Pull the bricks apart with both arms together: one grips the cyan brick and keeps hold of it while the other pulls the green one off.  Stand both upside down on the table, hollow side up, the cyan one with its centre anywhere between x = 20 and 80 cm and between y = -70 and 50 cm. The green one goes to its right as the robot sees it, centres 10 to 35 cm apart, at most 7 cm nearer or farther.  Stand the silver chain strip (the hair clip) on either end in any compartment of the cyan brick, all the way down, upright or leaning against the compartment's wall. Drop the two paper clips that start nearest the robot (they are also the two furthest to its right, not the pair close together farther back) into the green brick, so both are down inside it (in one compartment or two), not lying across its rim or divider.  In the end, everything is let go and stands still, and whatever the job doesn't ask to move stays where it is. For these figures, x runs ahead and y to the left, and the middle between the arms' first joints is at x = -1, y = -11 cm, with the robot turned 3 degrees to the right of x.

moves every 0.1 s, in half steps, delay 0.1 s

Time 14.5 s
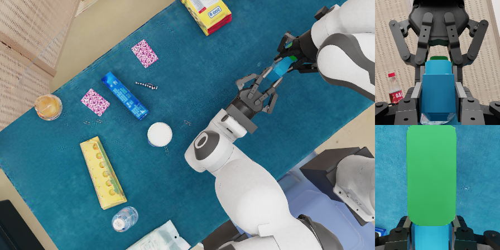C584 R562746321461591487574522437029e641640236 L557743314567483573574521437029e533650211

R498498499500500500529
R498498499500500500522
R509470501500500500512
R519442504
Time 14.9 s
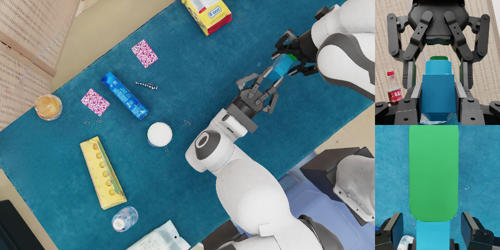C584 R562746321461591487574522437057e641640235 L558743314567483573574520436029e533650211

R519438504
R533420508502496504500
R545414512504494508500
R544428511504494508500
